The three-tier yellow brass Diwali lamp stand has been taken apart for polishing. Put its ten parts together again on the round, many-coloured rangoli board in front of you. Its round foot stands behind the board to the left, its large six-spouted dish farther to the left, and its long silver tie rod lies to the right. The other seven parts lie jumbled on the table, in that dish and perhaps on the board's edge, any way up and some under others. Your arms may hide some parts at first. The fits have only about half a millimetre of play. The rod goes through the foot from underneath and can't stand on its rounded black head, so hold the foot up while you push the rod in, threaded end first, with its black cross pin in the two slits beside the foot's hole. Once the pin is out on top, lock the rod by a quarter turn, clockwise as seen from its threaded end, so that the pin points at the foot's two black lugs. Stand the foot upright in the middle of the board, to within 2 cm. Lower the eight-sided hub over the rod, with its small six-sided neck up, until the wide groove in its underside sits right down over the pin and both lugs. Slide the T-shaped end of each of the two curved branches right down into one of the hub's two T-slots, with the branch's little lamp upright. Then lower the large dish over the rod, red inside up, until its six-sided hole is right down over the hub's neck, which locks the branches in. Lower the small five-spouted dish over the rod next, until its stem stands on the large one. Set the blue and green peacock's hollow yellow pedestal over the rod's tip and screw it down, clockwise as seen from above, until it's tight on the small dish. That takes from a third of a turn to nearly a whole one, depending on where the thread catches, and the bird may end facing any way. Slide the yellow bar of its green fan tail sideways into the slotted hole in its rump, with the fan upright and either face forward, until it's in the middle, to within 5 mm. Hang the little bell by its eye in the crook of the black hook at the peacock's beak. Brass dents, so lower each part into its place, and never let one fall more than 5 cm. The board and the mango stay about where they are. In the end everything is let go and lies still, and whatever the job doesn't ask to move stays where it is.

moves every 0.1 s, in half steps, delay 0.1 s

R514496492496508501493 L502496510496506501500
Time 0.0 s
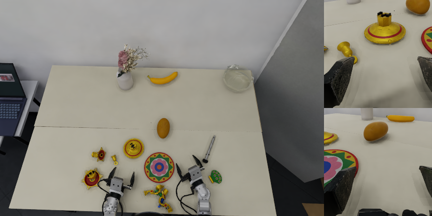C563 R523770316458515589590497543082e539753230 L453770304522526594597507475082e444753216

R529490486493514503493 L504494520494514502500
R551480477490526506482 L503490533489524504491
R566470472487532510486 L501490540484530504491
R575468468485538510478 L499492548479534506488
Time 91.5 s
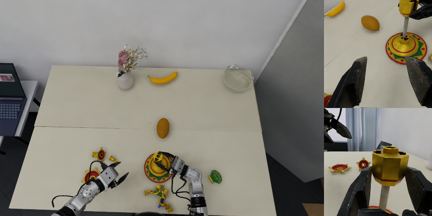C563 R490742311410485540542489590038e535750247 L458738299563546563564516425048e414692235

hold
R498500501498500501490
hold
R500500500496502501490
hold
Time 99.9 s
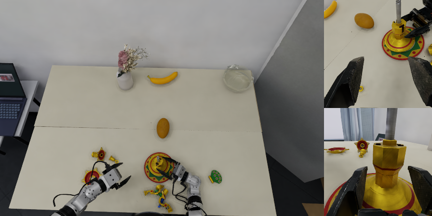C563 R493765310411489545546495589051e532749250 L461740297564551558554523419056e413694236

R506488500499500486500 L531520475507532529500
R507482502500498485500 L530522473506534532500
R518480497496498480500 L528524472507534534500
R525478492495500476500 L526524473507534534500
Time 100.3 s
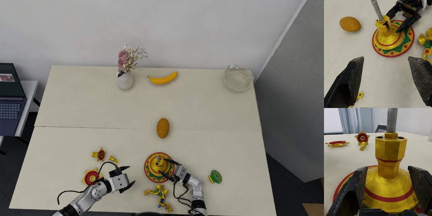C563 R495766308411498546546496589051e535751244 L467742293565559547533534412056e412698237

R532470487492502475500 L526526473508534536500
R535464486493504477500 L525524475508534536500
R545452484492508480500 L520526475507530534500
R555444482491514482500 L516528476504526531500
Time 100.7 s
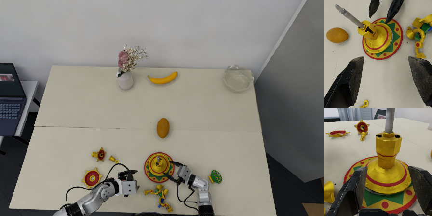C563 R502764305413515547547496588051e543751238 L473745289563568537506543410056e411705242

R551442486493514488500 L513526478501520525500
R550438485494514490500 L512522480501518523500
R556436484494518490500 L512522480501520523500
R563434479494520490500 L514520481503522525500
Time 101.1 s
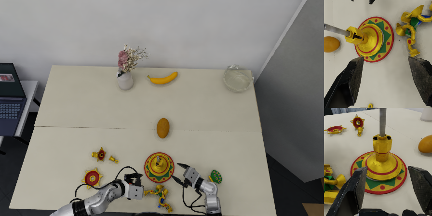C563 R511757301419527552553499585051e550748232 L477748285557576531487545412056e413710248

R541450488498514494500 L507518486502514516500
R543450489497514493500 L507518484501514519500
R552446486494516490500 L512520480502518521500
R557446482493516488500 L516518481504522520500
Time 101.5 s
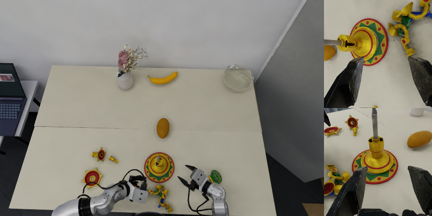C563 R519749298425534557560501580051e555745229 L480750283552581527473546415056e416712254

R552450484494516491500 L517524478504524526500
R548456485494516491500 L521524477505528530500
R533468491498512494500 L524526473507532534500
R518480497500506496500 L519530471505530535500
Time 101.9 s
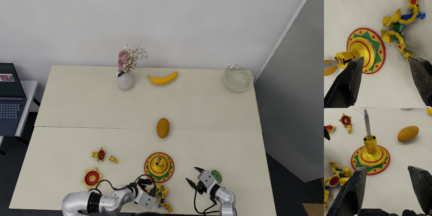C563 R526743295431541560566502575051e559741228 L485752280544587523453544424056e423712263

R510488503 L520532468503532535500
R510490503505502496500 L518532469505532535500
R509488505506502498500 L518530474505530535500
R509488505506504498500 L515524479506526532500
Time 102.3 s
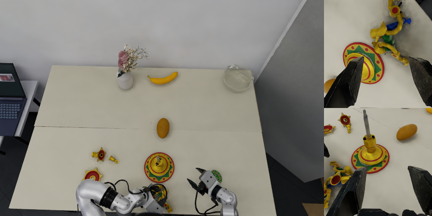C563 R527742294432542561567502574051e560740228 L490756274531593518429535439056e435708273

R506490504 L508518488505518524500
R503494503 L505514491506514519500
L506512493504512516500
L510510492504514516500
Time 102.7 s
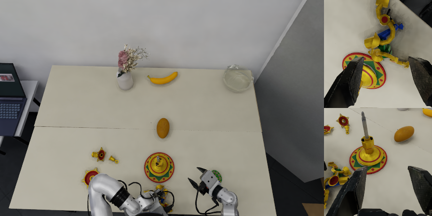C563 R528741294433541562568501573051e560740228 L493759271521596517418527450056e446706277

L507510495503512514500
L506506498504508509500
L505506496504508509500
L507506495504512511500
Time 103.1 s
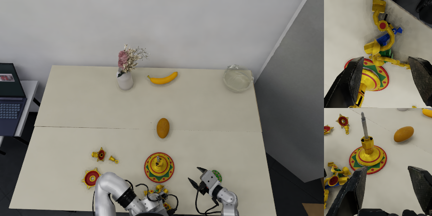C563 R528741294433541562568500573051e560740228 L495760270515597517413522455056e452705278

L507506495504510511500
L502504499503506507500
hold
hold
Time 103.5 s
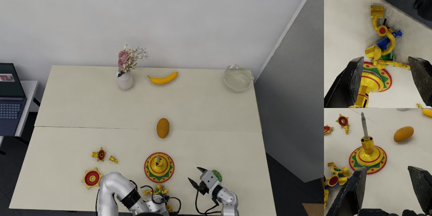C563 R528741295433541562568500573051e560740228 L496761269512598518410518460056e456704279

hold
hold
hold
hold
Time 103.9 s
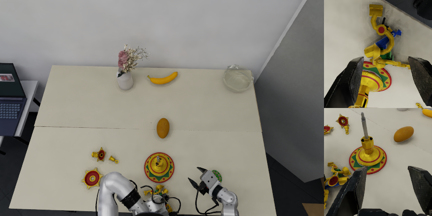C563 R528741295433541562568500573051e560740228 L496761269511598518410518460056e456704279

hold
L503518503
L505534507
L507544508
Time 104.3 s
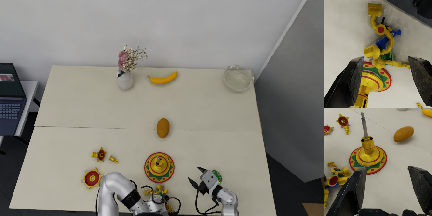C563 R528741295433541562568500573051e560740228 L496762269511598519410517461056e456705279

L506544509
L506534504
L503526503
L504522500
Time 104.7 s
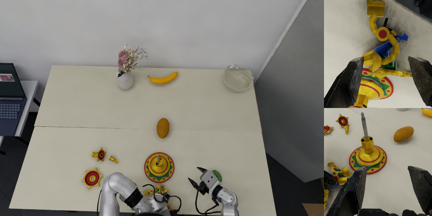C563 R528741295433541562568500573051e560740228 L497769271510598519410517460056e457709279

L504522500500502500500
L504514499
L502508499
L501504497
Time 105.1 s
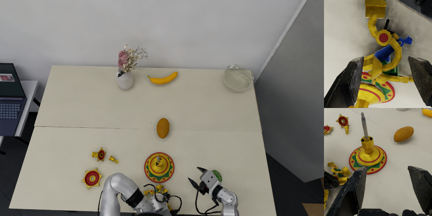C563 R528741295433541562568500573051e560740228 L497772272510598520410517461056e458710279

L501502497
L500502496499500498460
L500502496499500498460
L500502496499500498460
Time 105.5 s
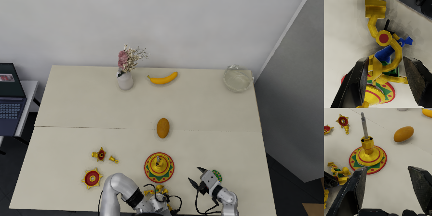C563 R528741295433541562568500573051e560740228 L497772272511597520410518461037e458710279

L499500498500500500469
L500500500500500500469
L499500498498500501469
L500492500
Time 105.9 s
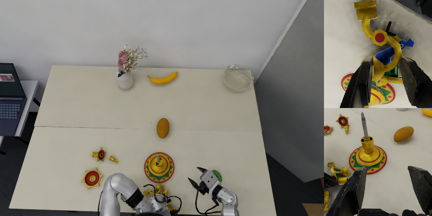C563 R528741295433541562568500573051e560740228 L497772271511597519410518461032e458711279

L500484500
L502474499
L502466499
L502460499
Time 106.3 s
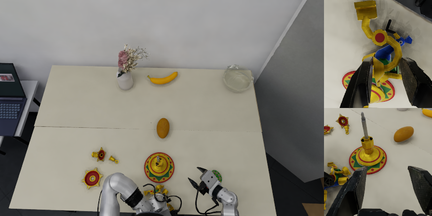C563 R528741295433541562568500573051e560740228 L497770271511598519409517461032e457709279

L500458500
L502470499
L502486499
L502494499
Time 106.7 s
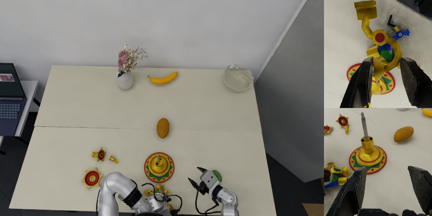C563 R528741295433541562568500573051e560740228 L497764271511598519409517461032e457705279

hold
hold
hold
hold
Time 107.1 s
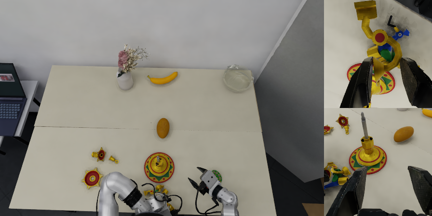C563 R528741295433541562568500573051e560740228 L497764271511598518409517461032e457705279

hold
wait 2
L497494503503504492490
L496490506506510487490
R491498495504494500500 L495480509507518476490
